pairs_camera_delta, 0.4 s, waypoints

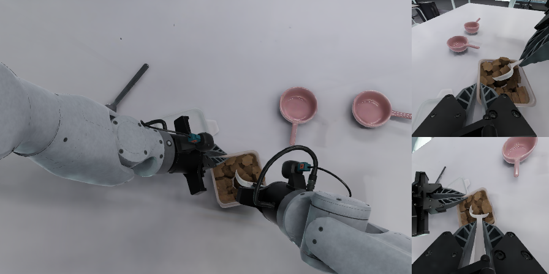R 89 96 914, -32 -12 94, 92 20 34, 9. L 29 40 967, 69 6 72, 24 92 -31, 6. Camera 978, 0 -32 -95

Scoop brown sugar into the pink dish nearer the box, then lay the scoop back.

R: position x=-3 y=+5 z=+6 rotation rx=+18.7 ry=+7.3 rz=-11.0 grip=-9 | L: position x=-2 y=+2 z=+1 rotation rx=-0.3 ry=-0.3 rz=+0.2 grip=-6
